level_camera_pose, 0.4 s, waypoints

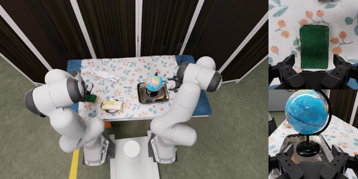R 277 1131 629, -97 24 6, 7 0 100, 84. L -400 1168 544, 0 100 0, -19 0 -98, 85. Camera 1235, -1 89 46, 100 1 0
R569783407403524506507500600084 L400792386500600500481500402085

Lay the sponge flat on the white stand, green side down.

R567770416402521505500475597085 L398800387500600500481500402085
